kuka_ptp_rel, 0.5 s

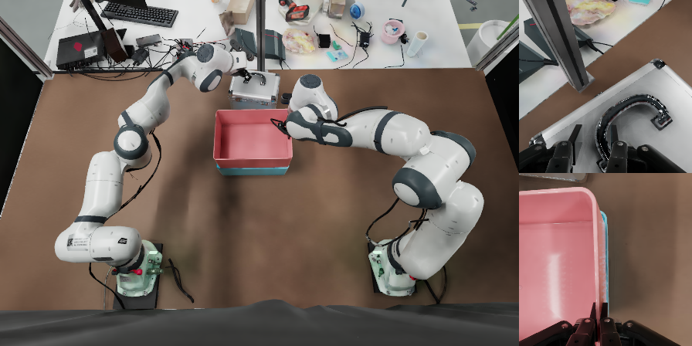R joints 41 19 -2 -109 8 130 34, 479 -108 192, -3 11 -99, 0 -99 -11, 4. L joints 1 82 -75 -49 77 131 -1, 811 81 191, 42 -39 -82, -70 -71 -3, 33. Camera -143 13 1315, 37 1 -93, 0 -100 -1

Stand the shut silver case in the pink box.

R: PTP_REL {A1 -0.10, A2 0.02, A3 0.11, A4 -0.01, A5 -0.08, A6 0.04, A7 0.03}
R: GRIP(0.0)
L: PTP_REL {A1 0.11, A2 -0.65, A3 1.33, A4 -0.39, A5 -1.67, A6 0.80, A7 0.60}
